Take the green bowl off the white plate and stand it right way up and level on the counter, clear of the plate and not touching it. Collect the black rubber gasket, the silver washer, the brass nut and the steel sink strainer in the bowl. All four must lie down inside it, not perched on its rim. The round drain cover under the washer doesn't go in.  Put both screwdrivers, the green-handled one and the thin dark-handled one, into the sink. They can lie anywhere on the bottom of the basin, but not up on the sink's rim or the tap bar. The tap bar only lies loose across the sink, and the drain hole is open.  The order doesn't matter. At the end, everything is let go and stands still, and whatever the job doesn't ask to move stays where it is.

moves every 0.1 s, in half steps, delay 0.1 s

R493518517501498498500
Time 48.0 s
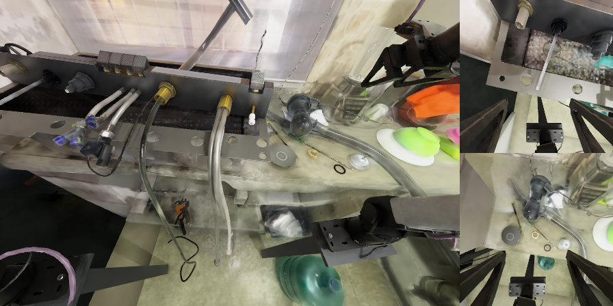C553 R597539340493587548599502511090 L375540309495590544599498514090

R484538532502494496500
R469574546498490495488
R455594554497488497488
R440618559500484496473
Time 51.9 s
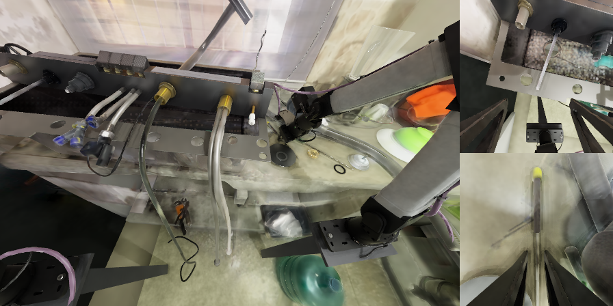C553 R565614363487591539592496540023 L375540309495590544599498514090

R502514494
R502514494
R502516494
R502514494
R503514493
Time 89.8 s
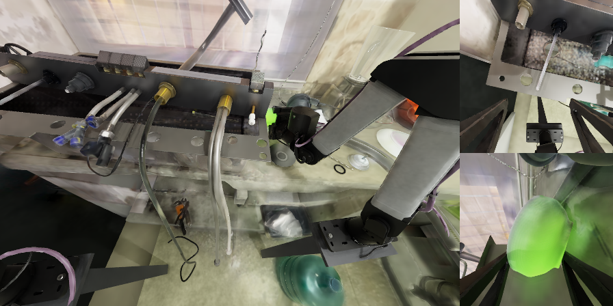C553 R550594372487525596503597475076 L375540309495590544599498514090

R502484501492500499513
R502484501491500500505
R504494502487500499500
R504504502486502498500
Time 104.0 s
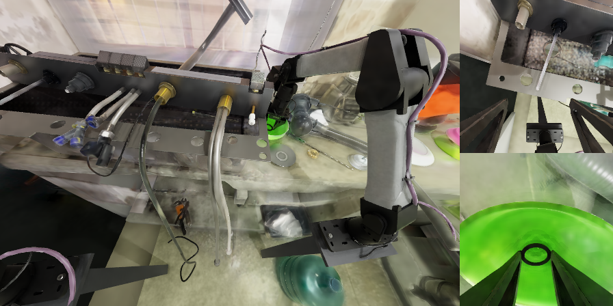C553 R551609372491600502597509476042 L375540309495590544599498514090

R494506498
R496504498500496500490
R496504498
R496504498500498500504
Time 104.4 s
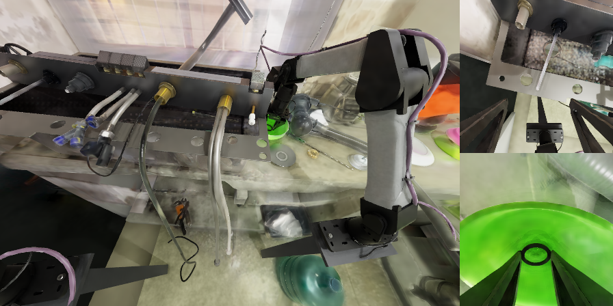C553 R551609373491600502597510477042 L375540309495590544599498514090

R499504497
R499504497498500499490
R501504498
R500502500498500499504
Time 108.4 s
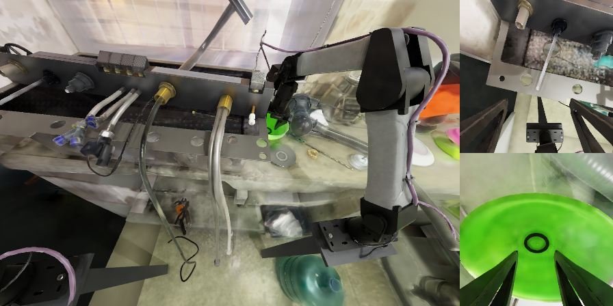C553 R551602372490599503597510478053 L375540309495590544599498514090

R510394472506490496500
R509420449504488491500
R510450432503488488500
R508466425505490489500
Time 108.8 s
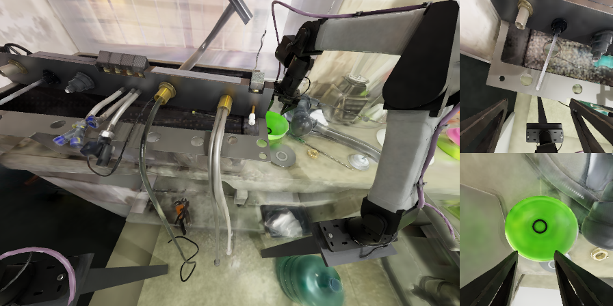C553 R551584368490599510598511485053 L375540309495590544599498514090

R518490414505494489504
R526506409504496486500
R533524394504496486505
R531532387506496487500
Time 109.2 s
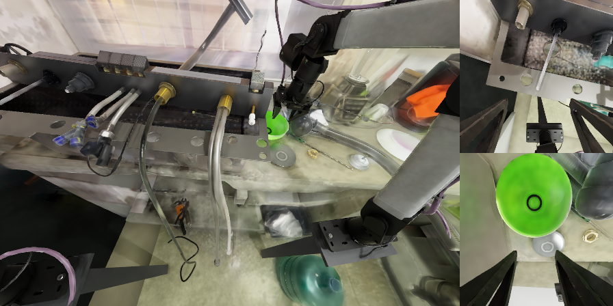C553 R553582352494599509599506490057 L375540309495590544599498514090

R529552408507496490500
R523564436506498492500
R513572480502502494500
R506572502500506496500
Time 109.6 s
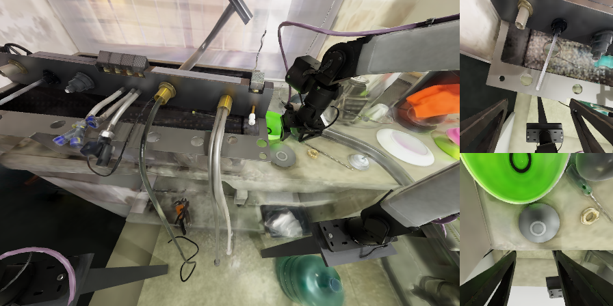C553 R559590333500600508600500496059 L375540309495590544599498514090

R499548517503506497500
R500534515502506496500
R502526512500506496500
R504524506497506497500
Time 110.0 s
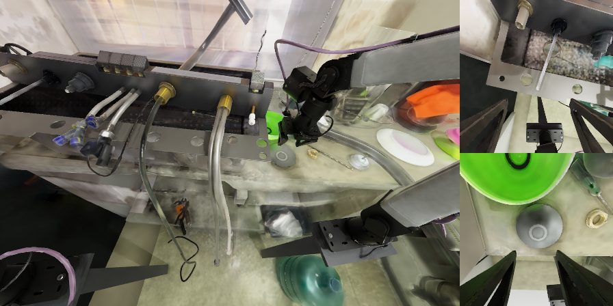C553 R558593335498599511600502496059 L375540309495590544599498514090

R506524502495506496500
R506524501495506496500
R507520499495504496500
R504512500497504497500
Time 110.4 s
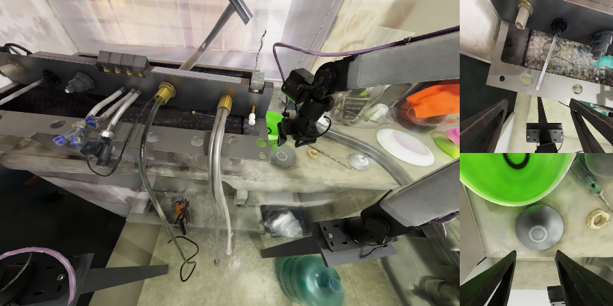C553 R558596335500599510600501495059 L375540309495590544599498514090

R504504502
hold
hold
hold
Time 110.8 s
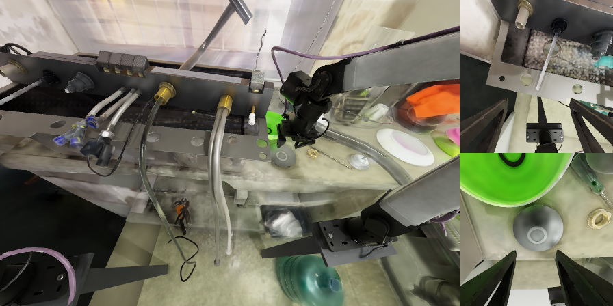C553 R558596335501600510600500494059 L375540309495590544599498514090

R498526504498498499500
R499552506
R502570505496498498500
R505570504
R501544507
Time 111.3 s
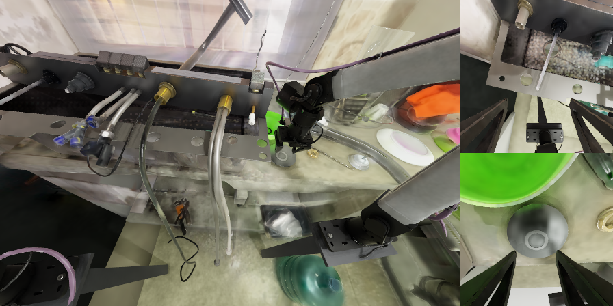C553 R559606334503600506600498494059 L375540309495590544599498514090

R500524509506498502500
R496508509507498503500
R494504508507498503500
R498502506
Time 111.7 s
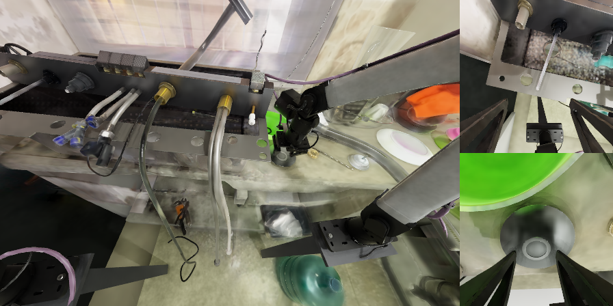C553 R559609335502600508600499493059 L375540309495590544599498514090

R498498504
hold
hold
hold
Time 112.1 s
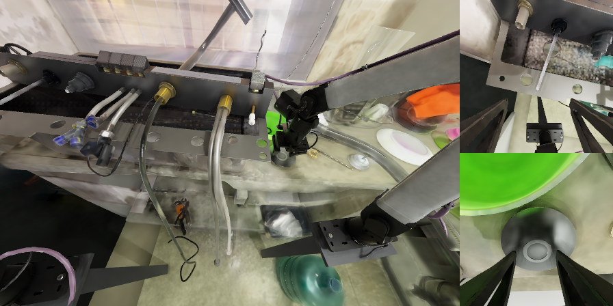C553 R558609335501600509600499493059 L375540309495590544599498514090

R500504500
R500510500
R500514500
R499514502
R499510502500498500477
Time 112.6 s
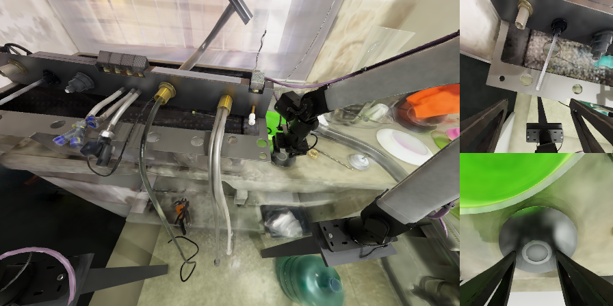C553 R559610335501600510600500493059 L375540309495590544599498514090

R500510500498498499477
R501510498498498499488
R502510496498498499494
R500510496496498498494
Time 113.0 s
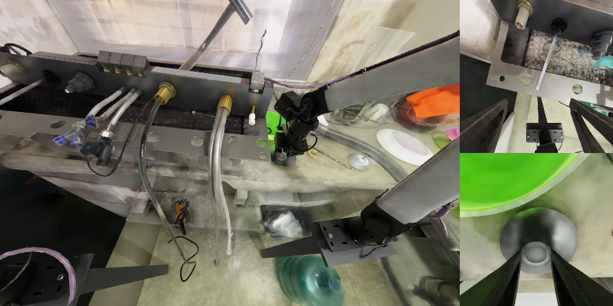C553 R558610335501599511600500493043 L375540309495590544599498514090

R502510496496498498494
R502510496496498498504
R502510496
R500508496
R500508496
R502508496
R502510496
R502508496
R500508496
R501474492
R503440488
R498404484494498504500
R493372482494496508500
R480364511497494512500
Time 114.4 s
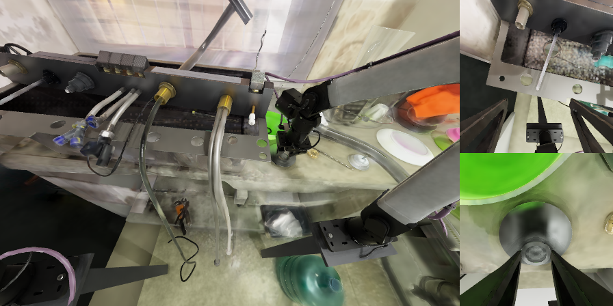C553 R559603334501600508600499494043 L375540309495590544599498514090

R476376531493494510500
R470408574495496511500
R470438605497498512500
R472476616497498512500
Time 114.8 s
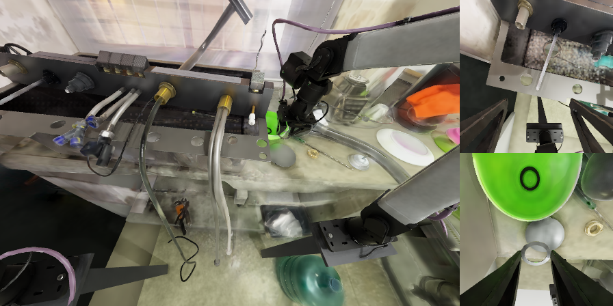C553 R553587348496599511600505496043 L375540309495590544599498514090

R472494616499498513500
R472516610503498514500
R474530611507500514500
R484560578504502511500
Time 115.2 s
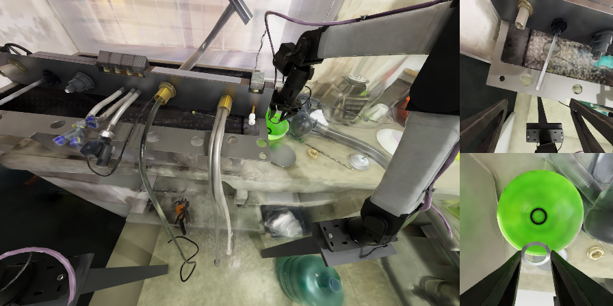C553 R550592366492599510600508495043 L375540309495590544599498514090

R490582552501502507500
R495572526
R497562512501500503500
R499540508
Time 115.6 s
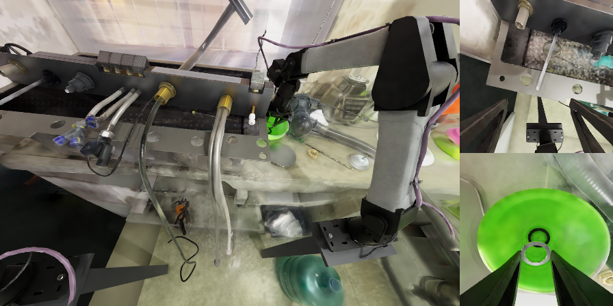C553 R550606370493599508599508494043 L375540309495590544599498514090

R498526510
R497512512505500504500
R497504512
R498498510
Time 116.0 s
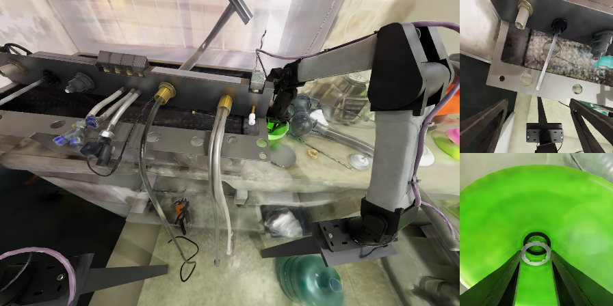C553 R550610371492599509599508494043 L375540309495590544599498514090

R499496508
R499496506
R500496504
R500496504
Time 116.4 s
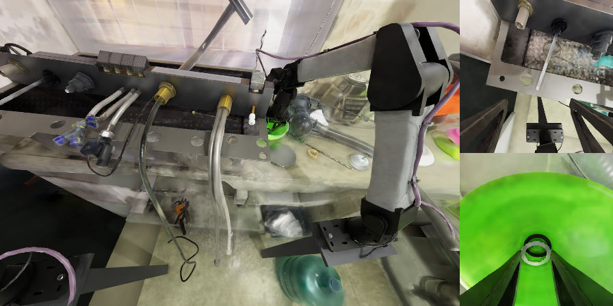C553 R551610371492599509599509494043 L375540309495590544599498514090

R498496504
R495496502
R495496502
R497496503
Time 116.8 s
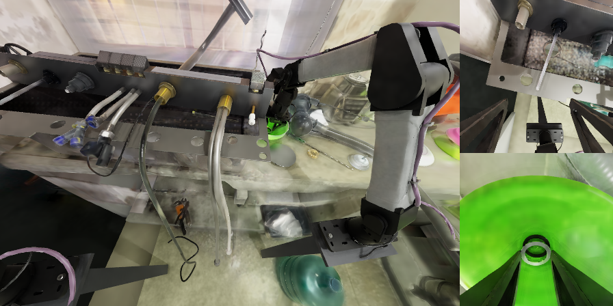C553 R551610371491599509599509494043 L375540309495590544599498514090

R497496503
R497496503
R498496504
R498496504
hold
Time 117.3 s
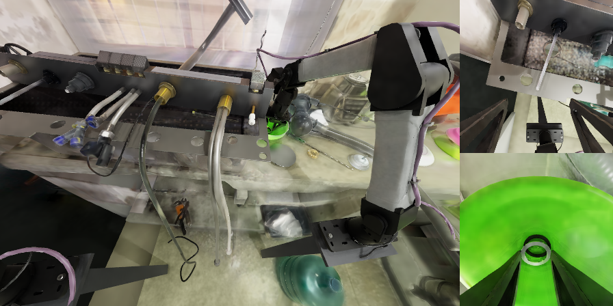C553 R550610371491599510599510494043 L375540309495590544599498514090

hold
hold
hold
R500500500500500500514
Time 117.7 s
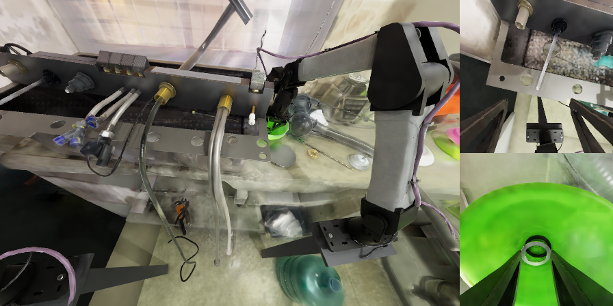C553 R550609372491599510599510494043 L375540309495590544599498514090

R500500500500500500512
R500500500500500500507
hold
hold
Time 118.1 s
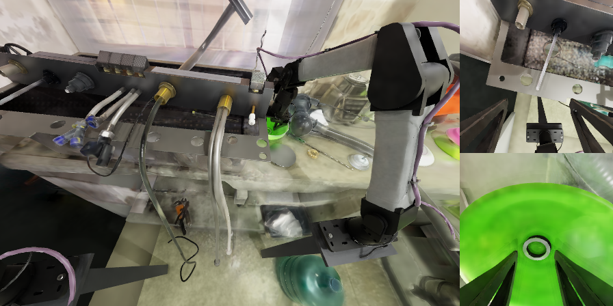C553 R550609372491599510599510494054 L375540309495590544599498514090

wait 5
R502458496
R505416493503498499500
R508390486
R512376477
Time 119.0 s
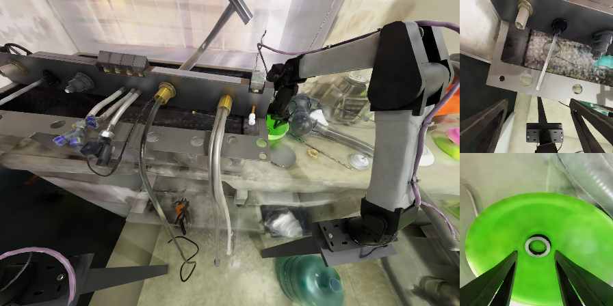C553 R550604373491599510599510494054 L375540309495590544599498514090

R527364468
R537362464506502496500
R583388444497512492500
R621412426490524487500
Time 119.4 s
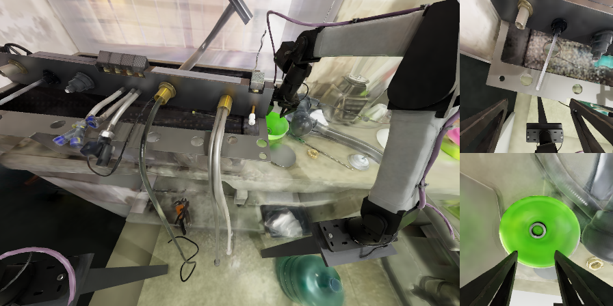C553 R553586370490599512599511494054 L375540309495590544599498514090

R651438422486532487500
R664458418483536484500
R661474424484538487492
R656484426485538489492
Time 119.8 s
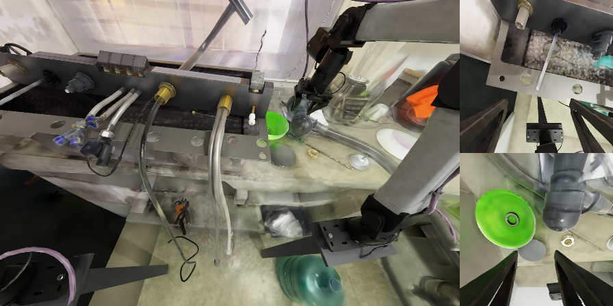C553 R578578361496600508596505474051 L375540309495590544599498514090

R655490423486540492491
R654492425488540493495
R654492427494542493493
R649494432497544492495
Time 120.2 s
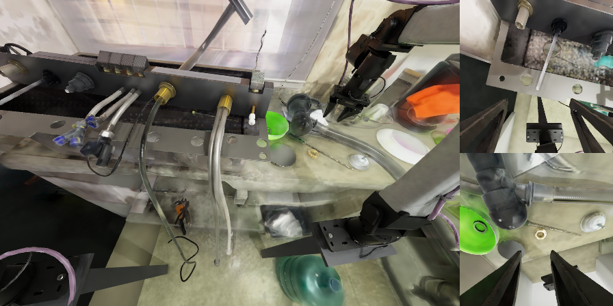C553 R604579352499600502586502450040 L375540309495590544599498514090

R649502433501546492494
R647508442506548492500
R634522438506546492500
R622528439505542493500
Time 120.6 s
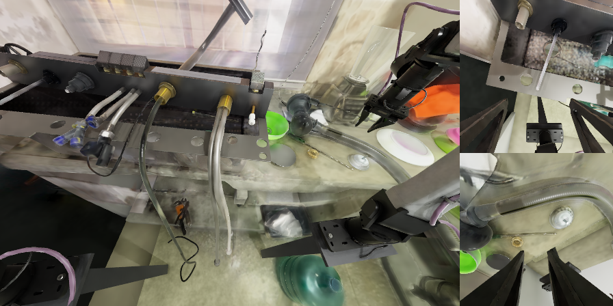C553 R629582341501600501568500427035 L375540309495590544599498514090

R581540448502530494500
R553550458499520497500
R519554471498510499500
R502554486497502501500
